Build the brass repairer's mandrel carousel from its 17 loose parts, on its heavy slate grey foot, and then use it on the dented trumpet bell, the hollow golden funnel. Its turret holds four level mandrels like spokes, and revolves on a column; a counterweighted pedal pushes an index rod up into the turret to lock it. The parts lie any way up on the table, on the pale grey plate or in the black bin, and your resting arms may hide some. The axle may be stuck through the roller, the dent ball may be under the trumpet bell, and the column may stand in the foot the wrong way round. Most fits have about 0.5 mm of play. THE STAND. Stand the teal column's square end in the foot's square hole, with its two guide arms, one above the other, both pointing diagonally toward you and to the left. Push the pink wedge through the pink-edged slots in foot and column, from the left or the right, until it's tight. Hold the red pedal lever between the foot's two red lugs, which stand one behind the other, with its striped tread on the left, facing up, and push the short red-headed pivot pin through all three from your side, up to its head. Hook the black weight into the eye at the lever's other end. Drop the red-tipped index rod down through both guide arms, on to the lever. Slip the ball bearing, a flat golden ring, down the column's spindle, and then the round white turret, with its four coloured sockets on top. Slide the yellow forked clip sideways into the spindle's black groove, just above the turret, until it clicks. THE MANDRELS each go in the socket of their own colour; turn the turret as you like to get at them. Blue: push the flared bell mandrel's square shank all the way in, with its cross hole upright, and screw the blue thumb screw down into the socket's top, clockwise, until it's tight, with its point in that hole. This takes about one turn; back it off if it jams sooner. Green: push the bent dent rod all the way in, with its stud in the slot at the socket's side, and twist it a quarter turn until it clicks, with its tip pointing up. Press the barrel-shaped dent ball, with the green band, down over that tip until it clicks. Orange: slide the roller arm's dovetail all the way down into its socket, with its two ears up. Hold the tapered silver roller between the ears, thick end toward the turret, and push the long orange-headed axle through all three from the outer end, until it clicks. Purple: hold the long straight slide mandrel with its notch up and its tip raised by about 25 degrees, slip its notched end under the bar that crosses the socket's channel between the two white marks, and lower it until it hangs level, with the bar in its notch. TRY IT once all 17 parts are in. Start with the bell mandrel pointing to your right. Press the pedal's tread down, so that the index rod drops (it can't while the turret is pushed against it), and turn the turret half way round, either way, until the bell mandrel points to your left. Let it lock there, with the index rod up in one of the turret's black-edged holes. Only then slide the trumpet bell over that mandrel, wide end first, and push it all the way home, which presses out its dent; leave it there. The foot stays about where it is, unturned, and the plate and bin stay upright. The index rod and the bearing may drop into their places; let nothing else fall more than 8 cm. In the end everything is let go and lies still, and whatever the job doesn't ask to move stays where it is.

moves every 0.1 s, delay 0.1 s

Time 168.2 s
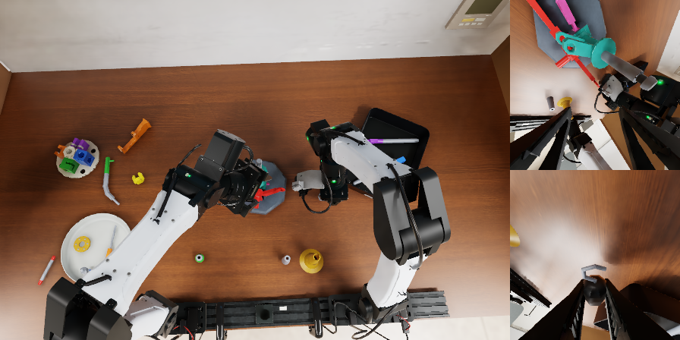C569 R558719310514596477510522597026 L510682307557580521544449574064

R465480452487515540490
R458482456489517542490
R452483471497520543490
R448484486503523544490
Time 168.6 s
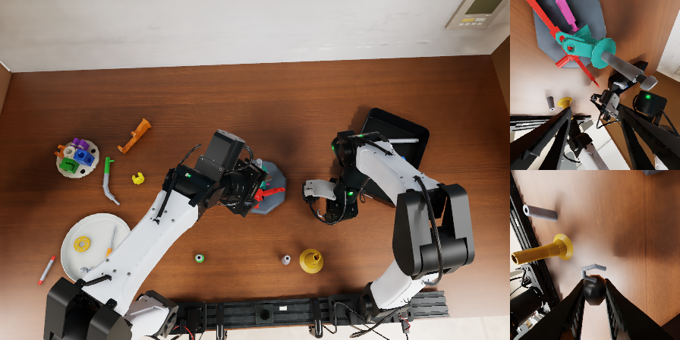C569 R552717295475590464516541590026 L510682307557580521544449574064

R449487494507522542490
R451488497507521539490
R455488500508516535490
R459487502508513531490
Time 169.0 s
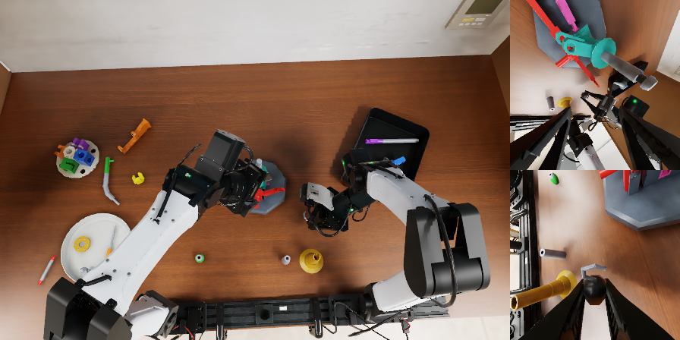C569 R539720294438576482519537591026 L510682307557580521544449574064

R463484504509509527490
R466482503508507524490
R466479501508503522490
R468479499507501521490
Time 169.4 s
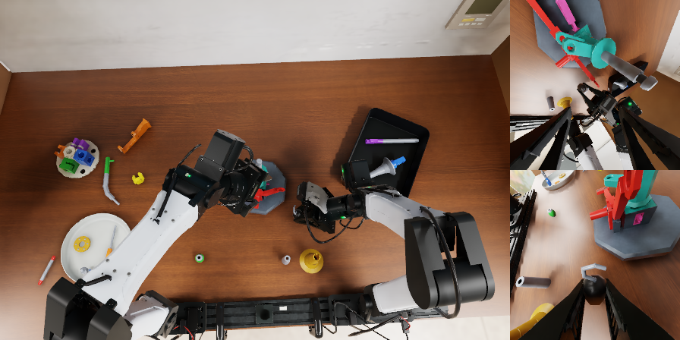C569 R529720300421561503521523595026 L510682307557580521544449574064

R470477497506499520490
R471475495506498519490
R473474492506497518490
R474474490505496517490
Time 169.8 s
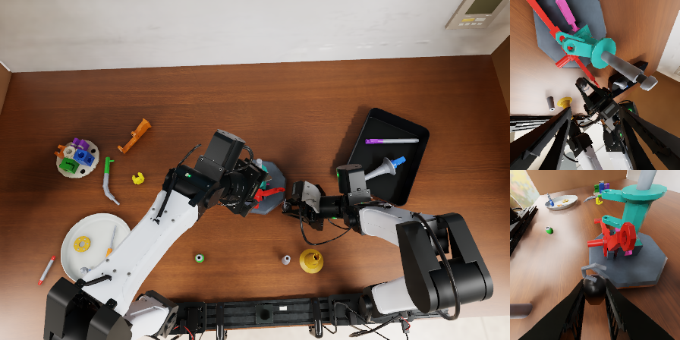C569 R521716305412545515520507598026 L510682307557580521544449574064

R477474487504495516490
R479475486504494515490
R484487480499494511490
R489498476495493508490
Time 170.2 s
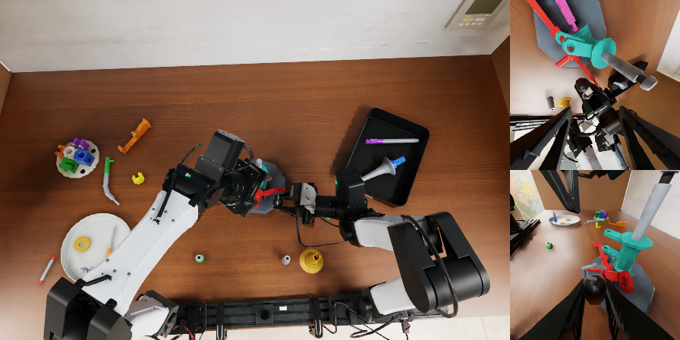C569 R515708306406528519518493598026 L510682307557580521544449574064

R498507487492496504490
R505509502492499502490
R504503510496499502490
R502495517500499503490
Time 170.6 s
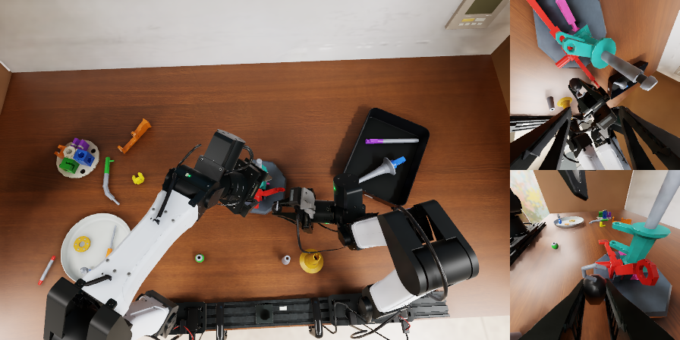C569 R515713303405528516517502598026 L510682307557580521544449574064

R498488517504497504490
R497488514504497504490
R496489508503497504490
R496489503503497503490
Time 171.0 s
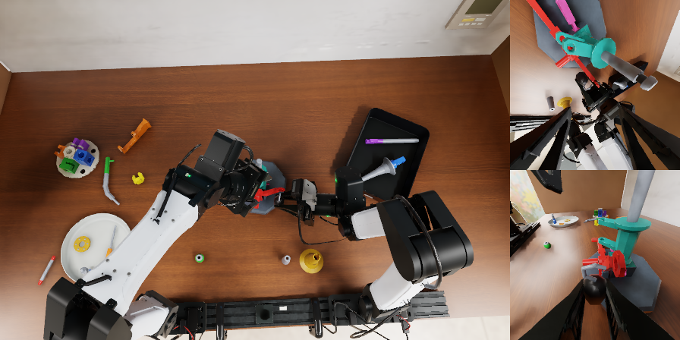C569 R516713309406528518519503598026 L510682307557580521544449574064

R496488502503497503490
R496488502503497503490
R496487502503497503490
R496488502503497503490
R497489501503497503490
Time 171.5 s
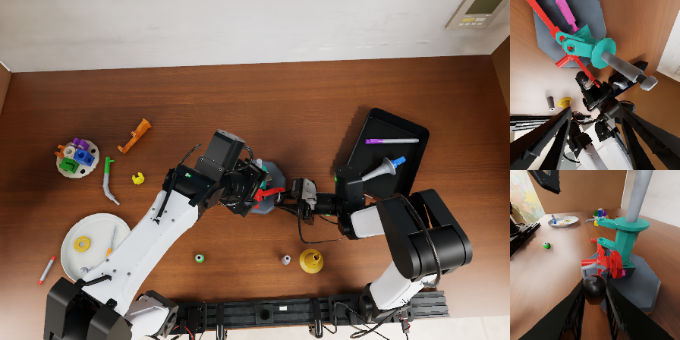C569 R516713309405527517518502598026 L510682307557580521544449574064

R498491500502498502490
R498493500
R499495501
R499497501
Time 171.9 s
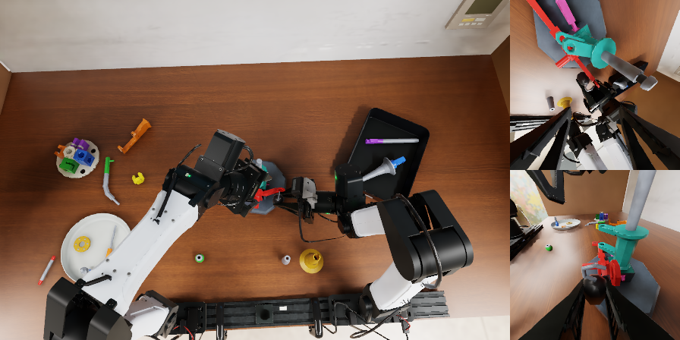C569 R516711309404525516516501599026 L510682307557580521544449574064

hold
hold
hold
hold
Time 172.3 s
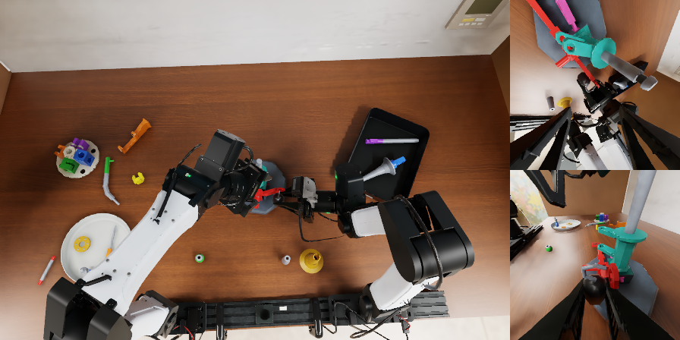C569 R516711309404525516516501599026 L510682307557580521544449574064

hold
R502501501501500503490
R505501502502500505490
R504503500500499504490
R504503499498500503490
R503504499
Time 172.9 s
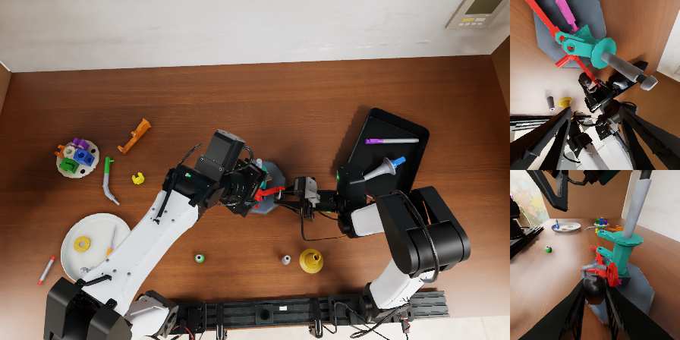C569 R516709310403520515515497599026 L510682307557580521544449574064

R502505499
R502505499
R502505499
R502505499
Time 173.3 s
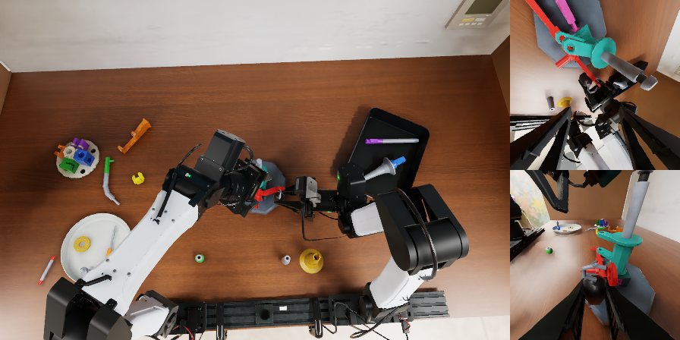C569 R516709310403519515515498599026 L510682307557580521544449574064

R502505499
R502505499
R502504499
R501504498
